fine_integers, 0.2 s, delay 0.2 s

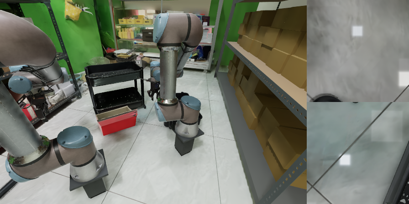R 423 -283 223, 0 0 -100, 1 -100 0, 42. L 360 476 321, 0 -1 -100, -100 0 0, 87. Camera -499 191 835, 76 -38 -53, -44 -90 0
42283,-28332,22255,31395,212,-48,4207,35971,47635,32074,22174,-22187,56,8696

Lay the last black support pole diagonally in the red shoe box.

41206,-29714,22499,31363,-733,36,4179,35973,47643,32092,22170,-22187,44,8751
